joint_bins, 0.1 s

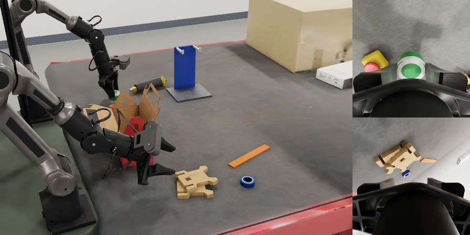R joints -1 68 -7 5 -24 34, 276 -316 98, 85 -1 -53, 35 77 54, 59. L joints -3 90 -45 -11 40 36, 285 258 56, 21 -13 -97, 52 86 0, 44. Camera -63 -1136 692, 35 81 -47, 92 -40 0

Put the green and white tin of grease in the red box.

128 128 128 128 128 128 178 116 124 120 126 136 133 96
